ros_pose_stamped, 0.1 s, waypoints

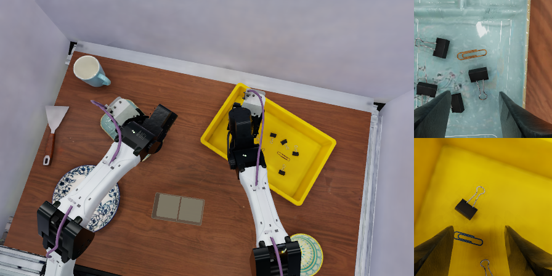R 614 -114 47, 79 -5 -61, -4 -100 2, 44. L 494 210 59, 35 58 -73, 86 -52 0, 42. Camera 347 -47 882, 20 5 -98, 21 -98 0
right_pose: {position: {x: 0.6141, y: -0.1141, z: 0.0465}, orientation: {x: 0.898, y: -0.015, z: 0.440, w: 0.020}}
right_gripper: {position: 0.0440}
left_pose: {position: {x: 0.4944, y: 0.2098, z: 0.0592}, orientation: {x: -0.810, y: -0.458, z: -0.318, w: 0.180}}
left_gripper: {position: 0.0418}

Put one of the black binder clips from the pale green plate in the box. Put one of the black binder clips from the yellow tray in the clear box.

right_pose: {position: {x: 0.6203, y: -0.1076, z: 0.0533}, orientation: {x: 0.891, y: -0.017, z: 0.453, w: 0.012}}
right_gripper: {position: 0.0438}
left_pose: {position: {x: 0.4955, y: 0.2181, z: 0.0569}, orientation: {x: -0.803, y: -0.461, z: -0.325, w: 0.194}}
left_gripper: {position: 0.0413}
